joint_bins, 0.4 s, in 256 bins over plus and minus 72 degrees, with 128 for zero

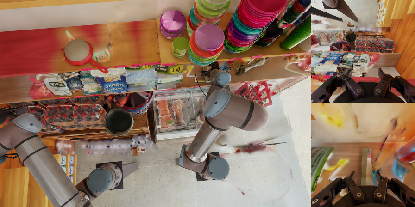R joints 64 -62 123 -181 -77 158, 627 -398 34, 52 0 -85, -1 -100 0, 73. L joints 123 -109 100 -107 -105 28, 347 603 452, 50 -1 -87, -2 100 -2, 88. Camera 85 14 1264, 27 -2 -96, -9 -100 0

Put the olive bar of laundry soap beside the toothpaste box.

113 111 157 121 136 113 212 128 128 128 128 128 128 255
